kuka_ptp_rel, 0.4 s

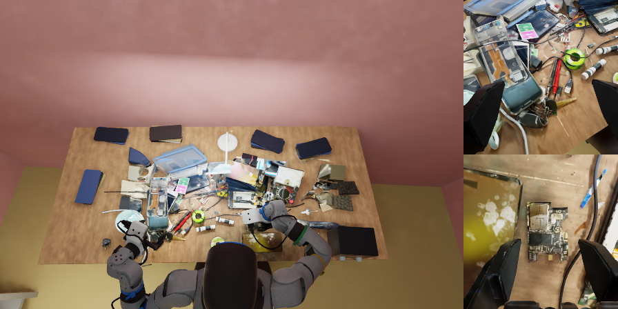R joints -45 -44 48 -15 -10 40 76, 230 -85 31, -8 30 -95, 97 23 -1, 56. L joints 22 43 70 -49 -13 75 -83, 166 270 169, 73 -34 -60, -39 -92 4, 82. Camera 11 16 1092, 43 1 -90, 4 -100 1

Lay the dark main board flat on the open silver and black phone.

R: PTP_REL {A1 -1.19, A2 -0.63, A3 2.92, A4 2.11, A5 2.83, A6 -1.47, A7 -3.78}
R: GRIP(54.6)
